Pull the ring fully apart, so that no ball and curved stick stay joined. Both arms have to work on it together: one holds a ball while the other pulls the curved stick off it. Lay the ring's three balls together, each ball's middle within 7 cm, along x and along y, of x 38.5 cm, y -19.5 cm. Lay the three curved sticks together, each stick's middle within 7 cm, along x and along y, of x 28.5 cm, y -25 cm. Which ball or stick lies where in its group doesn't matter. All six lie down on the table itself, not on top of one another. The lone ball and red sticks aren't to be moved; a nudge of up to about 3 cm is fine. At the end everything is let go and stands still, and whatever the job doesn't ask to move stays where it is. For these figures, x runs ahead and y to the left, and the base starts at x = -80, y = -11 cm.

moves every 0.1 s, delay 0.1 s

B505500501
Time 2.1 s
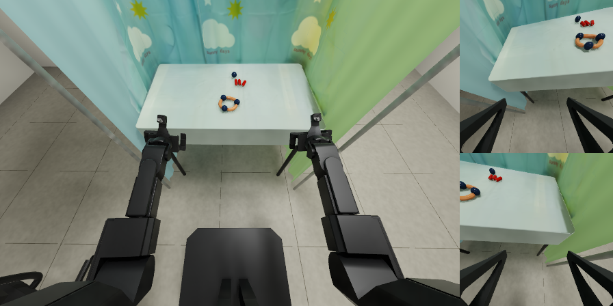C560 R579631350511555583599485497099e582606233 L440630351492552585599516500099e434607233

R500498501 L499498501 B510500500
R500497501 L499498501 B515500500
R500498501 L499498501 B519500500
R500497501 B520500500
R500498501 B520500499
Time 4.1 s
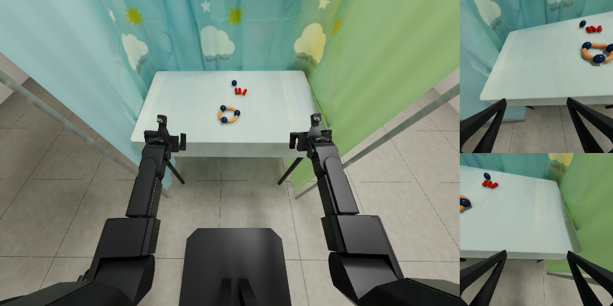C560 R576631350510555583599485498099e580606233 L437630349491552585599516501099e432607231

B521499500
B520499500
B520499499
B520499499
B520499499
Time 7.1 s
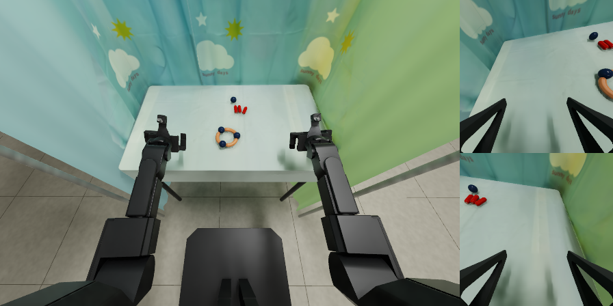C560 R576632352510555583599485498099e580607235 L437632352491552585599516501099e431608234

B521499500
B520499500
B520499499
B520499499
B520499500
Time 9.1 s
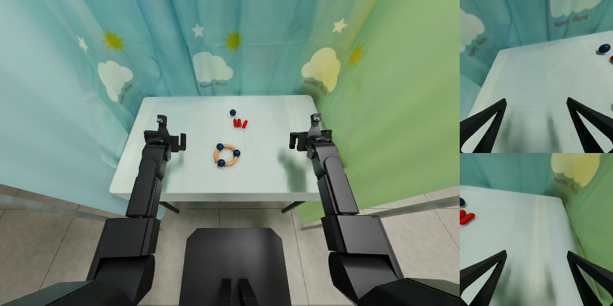C560 R582631350509555583599485499099e587606233 L442630348490552585599516502099e439606230

B521499499
B521499499
B520499499
B520499499
B520499500
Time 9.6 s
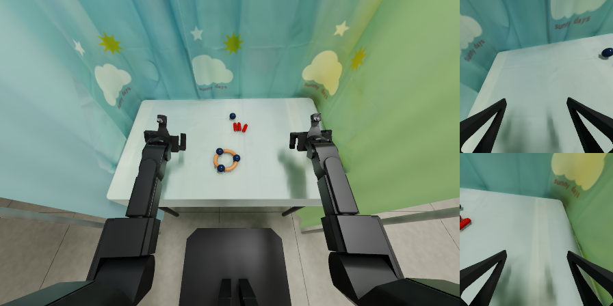C560 R577632348511555583599485497099e580608231 L437632348491552585599516500099e432608230

B520499500
B520499500
B521499500
B521499499
B521499499
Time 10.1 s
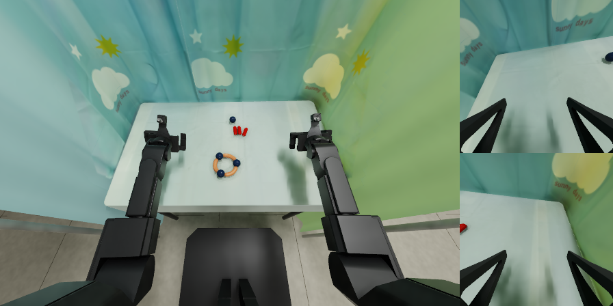C560 R579631351510555583599485499099e584606234 L440630350490552585599516502099e436606232

B521499499
B520499499
B520499500
B520499500
B520499500
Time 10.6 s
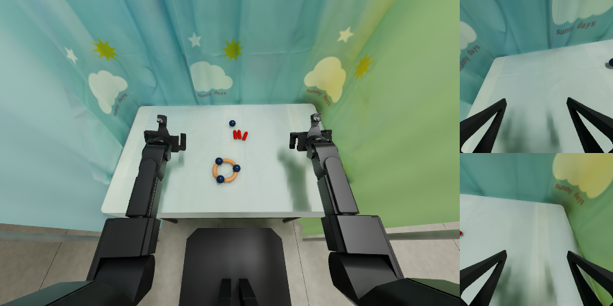C560 R577629350510555583599485498099e581605233 L438629350491552585599516501099e433605232

B520499499
B520499499
B520499499
B521499499
B521499500
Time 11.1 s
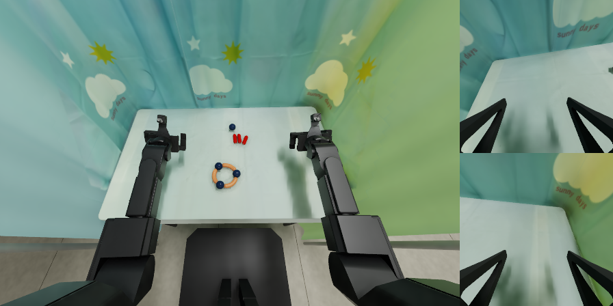C560 R578630351510555583599485498099e582605234 L438629351491552585599516501099e434606233

B521499500
B521499500
B520499499
B520499499
B520498499
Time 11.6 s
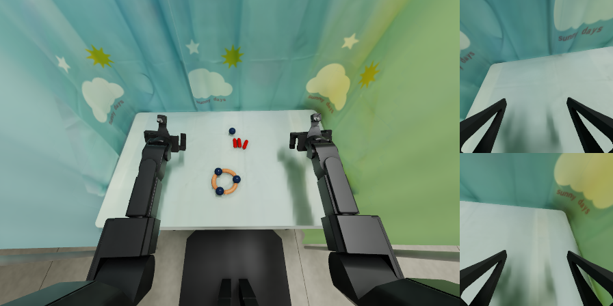C560 R574632347509555583599485499099e579608230 L434632346490552585599516502099e430608227

B520498499
B520499500
B521499499
B521499499
B521499500
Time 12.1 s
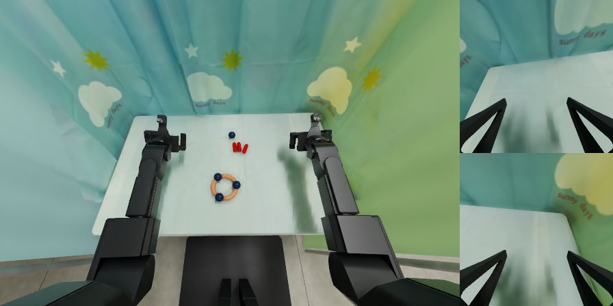C560 R576631349510555583599485498099e580606232 L437630349491552585599516501099e432607231

B521499500
B520499499
B515499499
B510499500
B506499500
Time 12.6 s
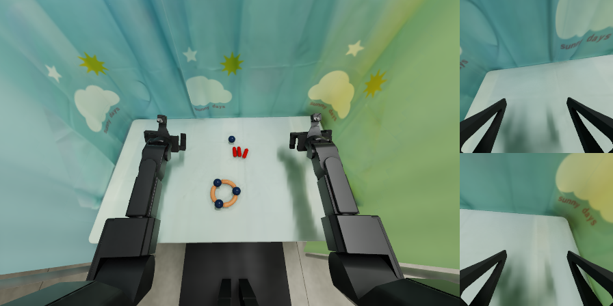C560 R579630352509555583599485499099e585605235 L440629350490552585599516502099e436606232

hold
hold
hold
hold
R494500494500499500460 L507501495499504501460
R488501489499499501460 L514503490497507502460
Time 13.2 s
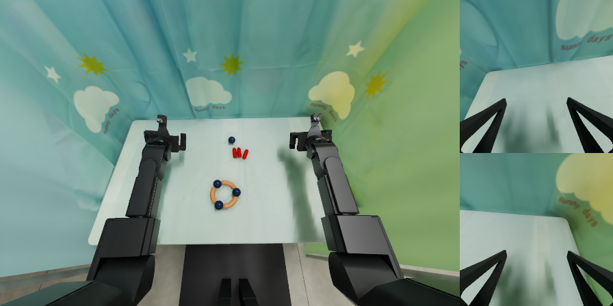C560 R579630352509555583599485499092e584605234 L440629350491552585599516501092e436606231

R475502476499498502469 L526504480494513505460
R462504467498496503489 L538508471492519507473
R453505461498495504500 L543509467492522507489
R455502461499495504500 L542507467492522507500
R455499462499495504500 L542506468492521507500
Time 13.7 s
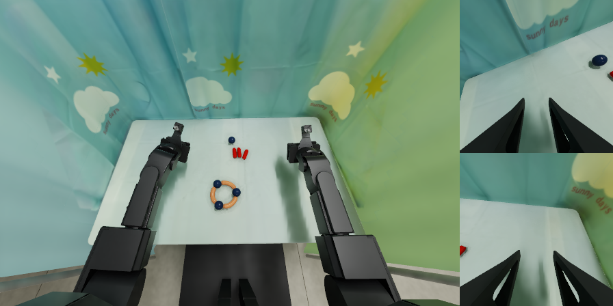C560 R567633339504559581599488504054e579607223 L456632340509562578593522472039e432604228

R456499462499495503500 L543506468491522507500
R455500462498495504500 L539506471489526508500
R455501461498495505500 L531505475489529509500
R456500462497494506500 L522502483490530510500
R457500462496492507500 L523497490490530509500
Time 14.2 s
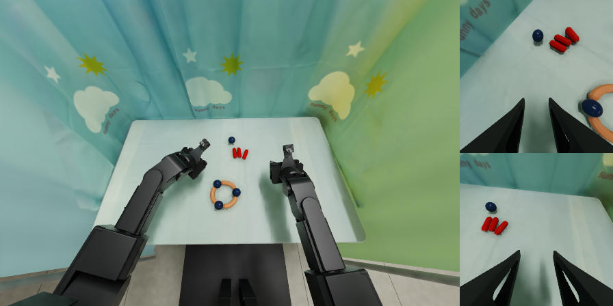C560 R547636319494563578599495512054e572606208 L476638324530579553567522429039e424601230

R458499464496491507500e500494478 L523501489489530510500
R458500464495491508500e502493480 L524506486488530510500
R458501463495490507500 L522507486488529511500
R462501462495491507500 L522507486488529511500
R463501464496492507500 L523507486489529510500
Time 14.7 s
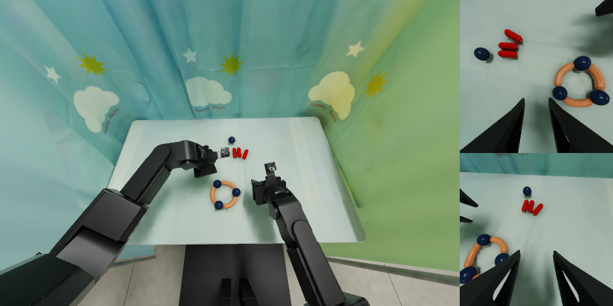C560 R528638302476568570596508526054e570604197 L488638315536592515516510402039e421595251

R465500468496493506500 L526507486489528509500
R471503479497495505500e502497495 L522509489490522507500
R476506488498496505500e504500502 L517511493492517506500e514483538
R486510495499497502500 L508514495495508504500e506487524
R495514500 L501515499499503504500
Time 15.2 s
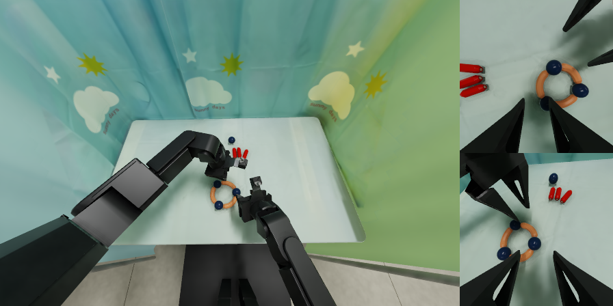C560 R514639290464568563592518534054e569602192 L499642308526596487476494403039e427590270

R497510501 L498510499
R497505501 L501504498
R498502500 L503501498
R498502500 L503501498
R498502500 L503502498
R498501500 L503502497
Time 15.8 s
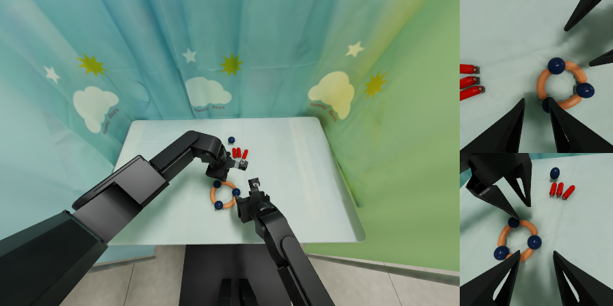C560 R514642290463569563592518534054e569602192 L498645308524596487476493403039e428588272

L502501498
hold
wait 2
R497501503 L504505495
R495502506 L508510490500501501500
R490506511499501501500 L507514488500501508500
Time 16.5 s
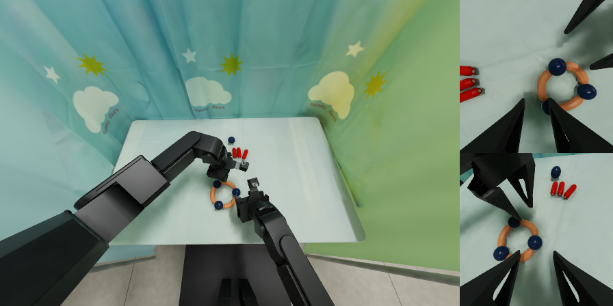C560 R513643291463569562592518534054e569603194 L499646308523597488475494403039e429589273

R487510513 L503518488502501515500
R488513512e498506519 L502518491502501514500
R492516508e504505518 L502516493501500510500e509497509
R495516503 L500514494500499507500e503494510
R500516500 L496509499501502506500
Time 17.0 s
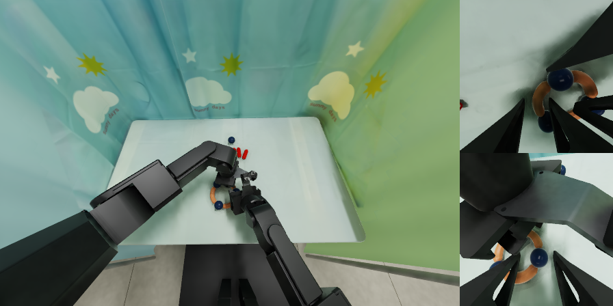C560 R508648297463568563592519533054e567605201 L501654304503599490476491403039e435591273

R500512498 L496500508502500503492
R501507500 L497498507501499501492
R501503500499500500492e508500507 L499498504501500500495
R501502500500500500492e509500507 L499497504e496491510
R501501500501499499472 L499498504501500500477e496489512
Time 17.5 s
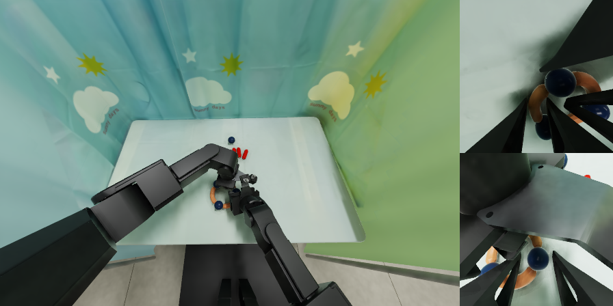C560 R507652297463569562592520533048e567606203 L500656304500600491476491403030e435590275

R501502499499500499477 L499498504500500500478
R500501498499499500488 L497497503500499500488
R500500499500499500490 L497496504500499500489
R501500499500500500490 L496494507500499500489
R502501499500500500490 L495493511501499500489e494486514
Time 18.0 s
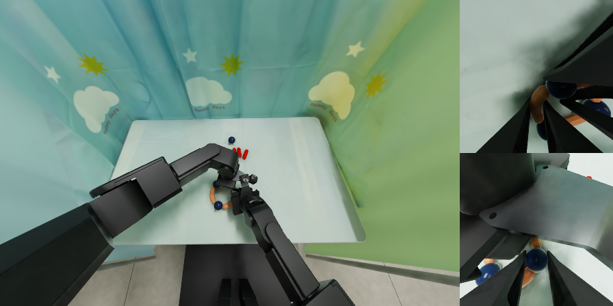C560 R507652297463569562592519534033e569606204 L501656304499600490475491404020e435587278

R502501499e508500505 L496491514e494484516
R502501498e508500505 L493491516
R505496498499501498490 L493492514
R508490497499504500490 L492493514
R511488500501507501490 L490495516
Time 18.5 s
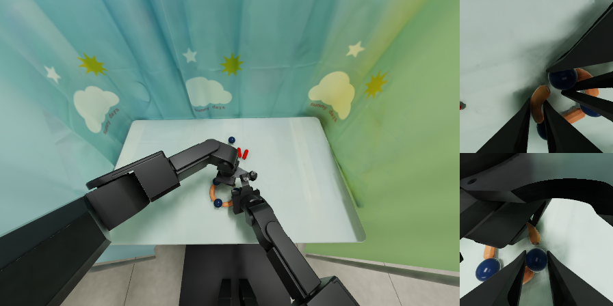C560 R508652297464570562593518533033e571606205 L500653307500600491475491404020e434584281

R514489504502508502490 L491498515e497485514
R512494509502507501490 L492502514e498485514
R508497509502506501490 L489505513
R503496507502504502514 L491506506500500502514
R501496505501502502513e504500505 L494503502499500502512
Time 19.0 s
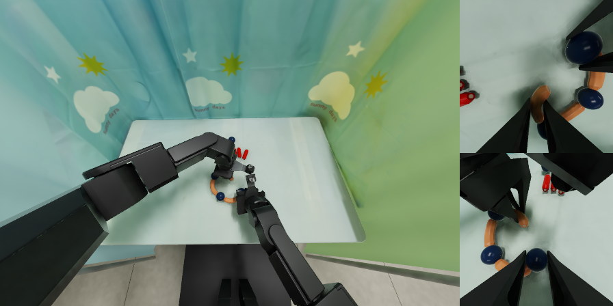C560 R513651297470570565595518526034e571605203 L498653312501600491476492403020e433580285

R502490502500502501511e506500503 L497493503499500496509
R502484499 L499485503498500491500
R497475503502494499500 L494477505497493484500
R493470506502487497500 L494471508497486479500
R489474516502480495500 L486477505499474486500
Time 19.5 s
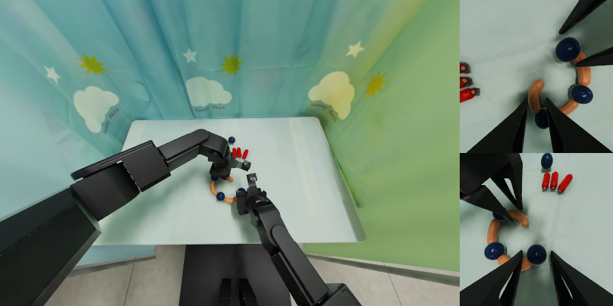C560 R514650295469574560594517529045e573605205 L498648313518597487479490403029e427579283

R485476529504477494500 L483490496498465494500
R483478534504476493494 L486497483497464495524
R482485527501476493494 L488493486497464494524
R484492521499478493495 L487488491498465493515
R488496519499481493500 L487489494499466494500
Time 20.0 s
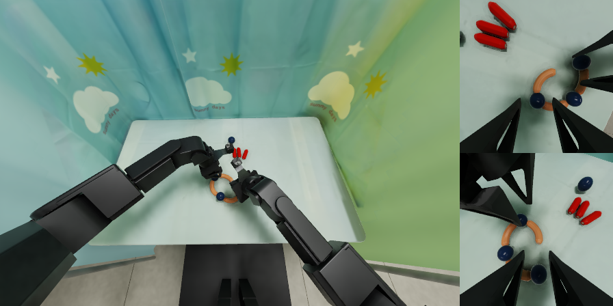C560 R506642304456579543575506566039e582606226 L489643314532595502541488410051e414585265

R490501516500486495500 L491495491499473495500
R491507513500491497500 L495499491499479496500
R494511506499496499500 L499505495500489498500
R496510503 L505509497500497498500
R496504502 L506507497
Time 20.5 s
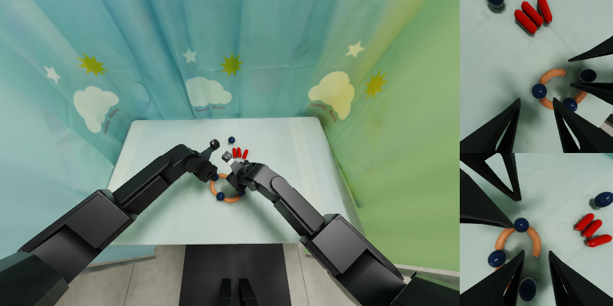C560 R503645309455583534562502578039e583605241 L484643313534593514571484431052e411590251

R496499502 L504506496
R496496503 L502504496
R495496503 L502504496
R495496503 L502504496
R495496502 L502503496
R497496502 L502503496
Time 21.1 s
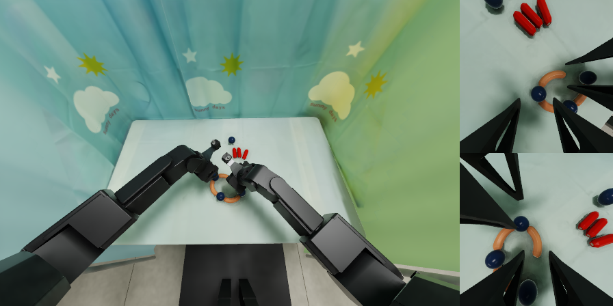C560 R503646309455583533562502579039e583605241 L485643313535593514571484432052e412591251

R498497501 L502502497
R498497501 L502501498
R498498501 L502501498
R498498500 L501501498
hold
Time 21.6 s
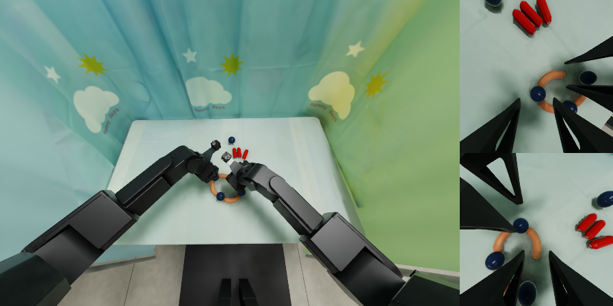C560 R502646310454582534562502579039e583605242 L485644312535593514571483432052e412591251

hold
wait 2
R500505501500498500500 L503506500500498501500
R500512503500496500500 L505512499499496502500
R501520505 L508518496496498502500
R501525505 L506520497495500503500
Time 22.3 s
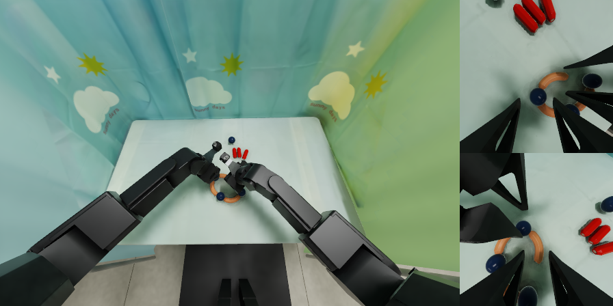C560 R500647311452581533559502581039e583604243 L486647312533593514574484434052e414592251

R501522501 L501516501496499504500
R500516499 L499510504498499503500
R502509501500500499492 L500502506500500501493
R502505501500500499492 L499498506501500500493
R502504501500500499473 L499496507502500500472
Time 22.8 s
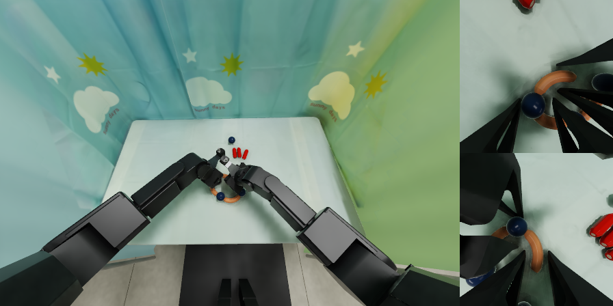C560 R500653311452581532559503580034e581604244 L488655310529595508575483436048e418594251

R502503501500500499477 L499496507502500500477
R503503501499500498488 L499496506501500500488
R503502501500500498491 L499496506501500500490
R506500503500500499491 L499496506501500500490
R510499503500500499491 L499496506501500500490
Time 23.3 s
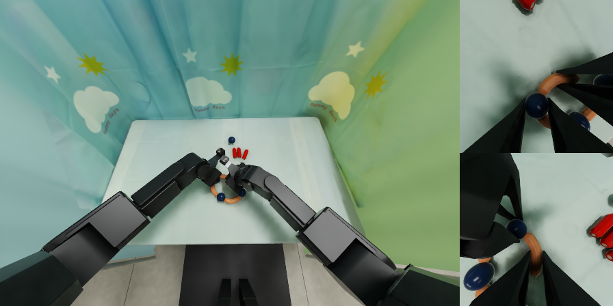C560 R500653311452582532559503581018e582604245 L488655310529595509575483436033e418594252

R520487508 L499496505
R529478510 L499497504
R545470521502505499490 L498493503
R554468530503510499490 L499490501
R555477533504516500490 L502491501500505500490
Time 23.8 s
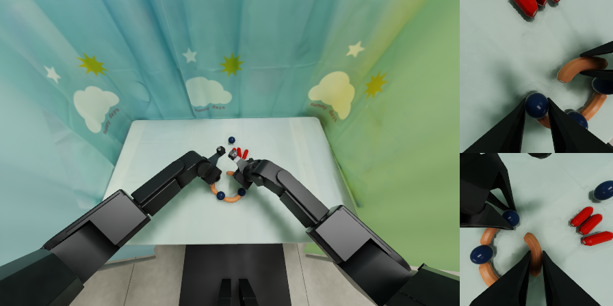C560 R510647314454583531561505579018e588602245 L488654311529595509575484436033e418593253

R553488531503520500490 L503491503501510499490
R549501523501518500490 L503494507501519500490
R545508517500515500490 L503500506500527501490
R535521510499510499490 L504503507499531502490
R526532505498505498490 L505504508499532502490
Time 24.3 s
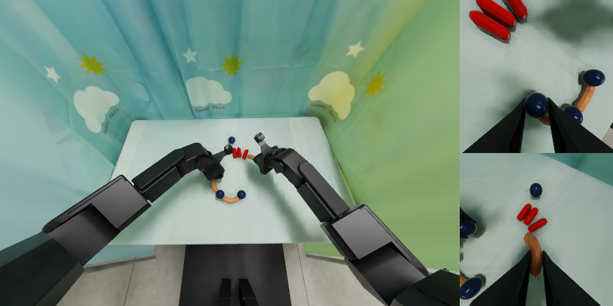C560 R530643328462580546580503560018e594601243 L492649313533594500548484414033e418589263

R518532500497502497490 L508505505499533502490
R514524499498501497490 L513505502499534502490
R510513499 L515505500499533501490
R508507499 L512506499499531502490
R506504499499500498522 L508508498499524502490
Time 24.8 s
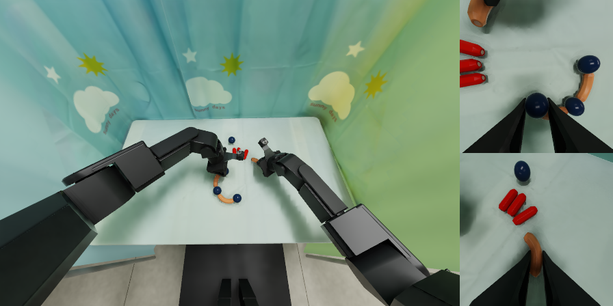C560 R534652329464581546582503558018e594601243 L497650315527595482488485402033e426579283

R506503499499500498522 L507508497499520502490
R507496498500500499517 L504507495499514501490
R508489497 L504505496499508501490
R509474494 L501503497500504501514
R507461492 L501502497500502501513
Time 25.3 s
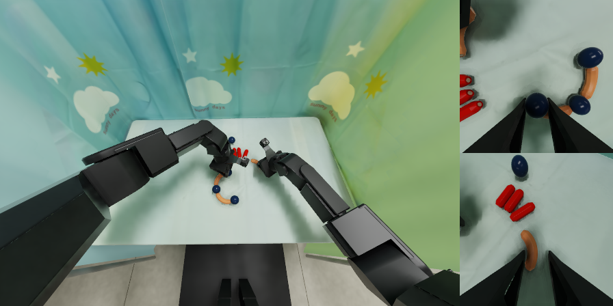C560 R536651328466583544581502558038e596600242 L500652315520595476463484409034e435574291

R493468492503493504500 L501491498498501497510
R480480493504486507500 L501481500497501495500
R471489492504481507500 L495479502500486496500
R466491491504478508500 L486483502503472498500
R468494492504476508516 L479492490503467499494
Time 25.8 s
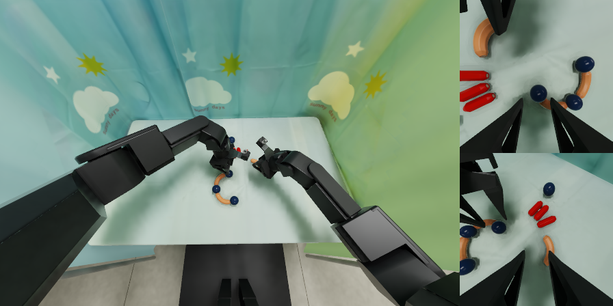C560 R527641322448576538566507575038e599598243 L500645318526594480475486404044e431574289

R473500491503476507516 L483501476501466500494
R477503492502475507510 L490497477502466499500
R477503493503475508500 L493491482503465498500
R481505496503477507500e492490534 L490491485503466499500
R483506496502479505500 L489493484502468500500
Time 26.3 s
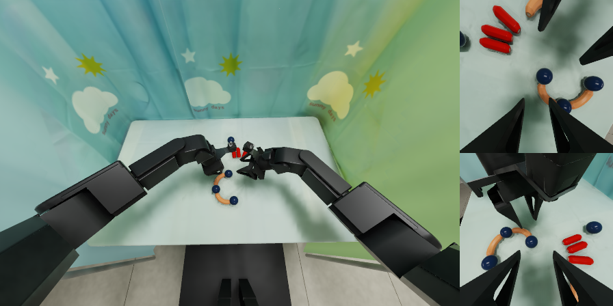C560 R510638317422562513522508597053e599594257 L490644316528596505542492410039e415584268

R481509497500486504500 L493498485502474499500
R481512498500490503500 L496501487502479498500
R487514497499495501500 L500508490500489499500e502507486
R492514499 L507511491499498498500e503503496
R496507500 L506509493
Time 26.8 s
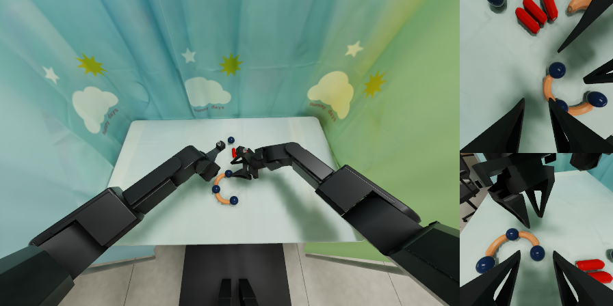C560 R503642315418557497501506600053e594591268 L485644313522596518573496432039e414591254

R498502500 L503506494
R499499501 L504503495
R499499501 L504502495
R499499501 L504502494
L503502495
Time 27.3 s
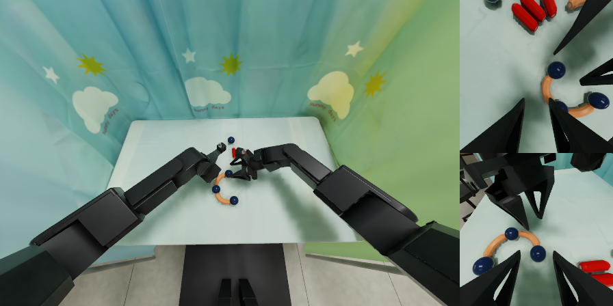C560 R502644315418557497501507600053e593591268 L486646313522596518573496431039e414591255

R499499501 L502502496
R499499501 L501501498
L501501498
L500501498
L500501498
L499501498
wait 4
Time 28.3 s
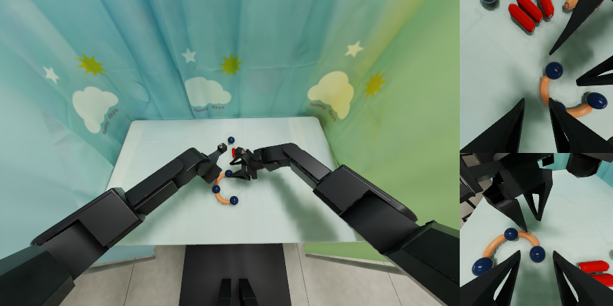C560 R502643315418557497501507600053e593591268 L487646312523596517572495431039e415591254

hold
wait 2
R501500500499498500500 L503500498500494500500
R502501501498495499500 L505500495499488499500
R502504504497492498500 L512504491496486500500
R502506505496490498500 L514504494494485501500
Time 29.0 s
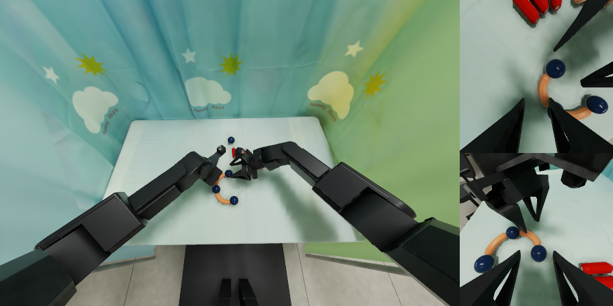C560 R502644315418557492496508600053e592590271 L487649309520597517580494440039e417593253

R496512502497495498500 L510508501492491503500
R491517499 L502515504490496506500
R490517491 L496514508492498506500
R493517490 L498507513497499504500e504493523
R498513493 L500501510499500502492e499491520
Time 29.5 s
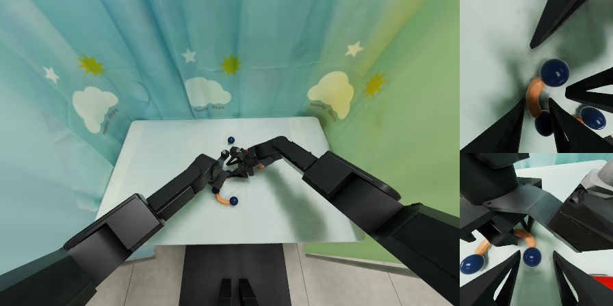C560 R499649317420558486490509599053e586588278 L490655306513599503587490451039e425597253

R501511494 L498498509501502502492
R500506496499499500493 L496498506501500501495
R500504496499499500493 L497498506
R500502497499500500472 L497498506501500501477
R500501498499500500477 L497498506501500501477e495492511
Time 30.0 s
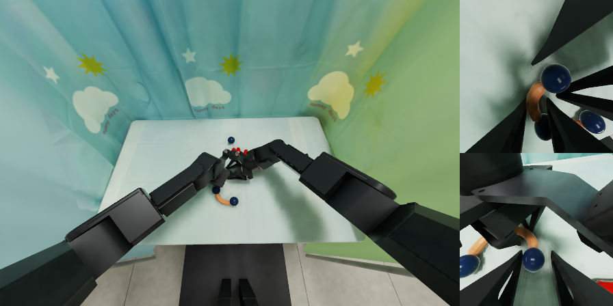C560 R499652315420559485490511599041e584588279 L491656307512599502586491451026e425596257

R500501498499500500488 L498497504501500501487e494491512
R500501498499500500490 L499496502501502501490
R500500499499500501490 L496494500501500500490
R500500499499500500490 L492492500501500500490
R501501499 L491491499
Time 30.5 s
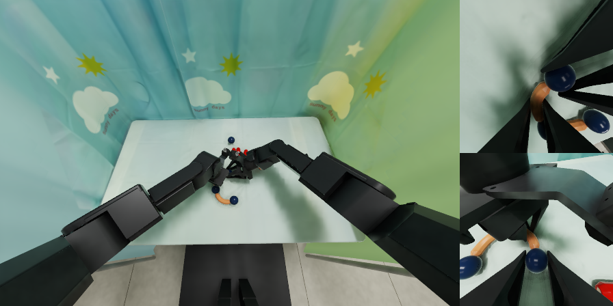C560 R498652315420558485490511599033e584588279 L489655308510599503586492450018e424594260

R503501500 L490492500e485489506
R509492501 L492495501e488489508
R514484502 L494496504
R523472518502503500490 L502492509502505499490
R524462532503506501490 L504491509501510498490
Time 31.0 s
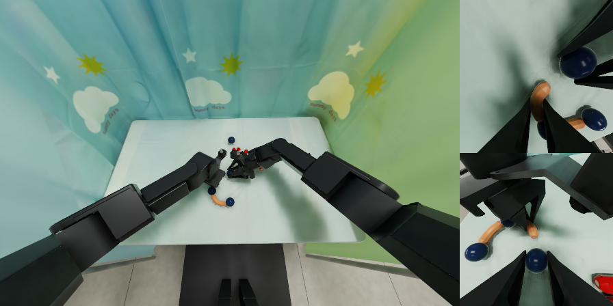C560 R502650315422560484490514599033e586587278 L486655307510599502585492448018e420591261

R522472541504513499490 L503493513501520499490
R520482549506519498490 L501495517502528501490e494473537
R519490545505520497490 L500498519502532502490e499470543
R520492542504521497490 L501498519502535503490
R520493539504521497490 L504500515500534502490
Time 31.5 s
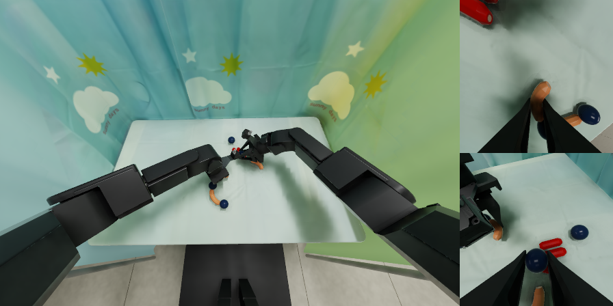C560 R513644336425566509519509598033e592586277 L491652310513599497549491413018e420583274

R520495537503521497490 L509500513500535501490
R519494538504520497490 L514499511501534501490
R518492541504521497490 L513499511502533501490
R515494540503520497490 L510502507501527501490
R514495539503520498490 L508503508501521501490
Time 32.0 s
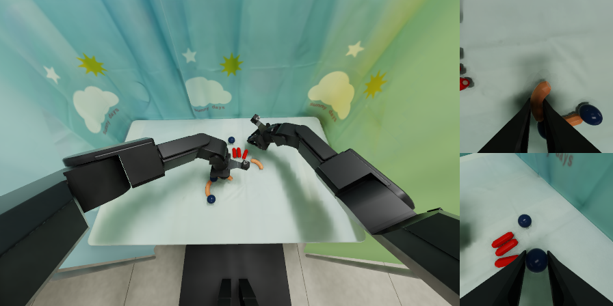C560 R525644356441571539556500583033e591588275 L496653312508599490485491401018e428573290

R516501536502517497490 L506502506501514501490
R516501535503514498490 L504500506502508501490
R511510526502509499490 L502498506501504500514
R506519515500503500490 L501497506501500500513
R504521505 L502493507501499498510
